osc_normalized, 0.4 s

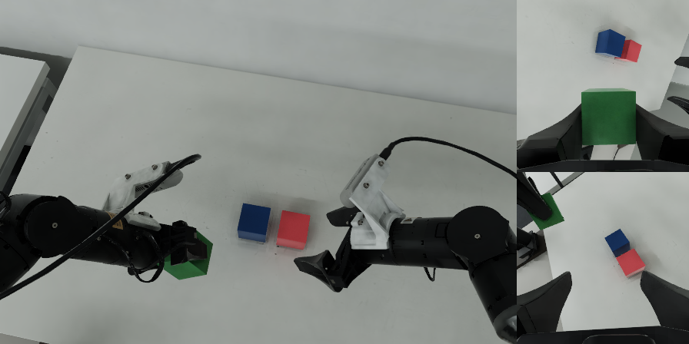R 301 -73 162, 7 68 -73, 87 -40 -29, 88. L 246 115 164, 16 -50 -85, 22 -83 52, 48. Camera 135 -16 750, 40 8 -91, 20 -98 0

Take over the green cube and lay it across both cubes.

[-0.187, -0.014, 0.267, 0.190, 0.166, -0.269, -1.00, -0.075, -0.107, 0.194, -0.272, 0.239, 0.290, 0.89]
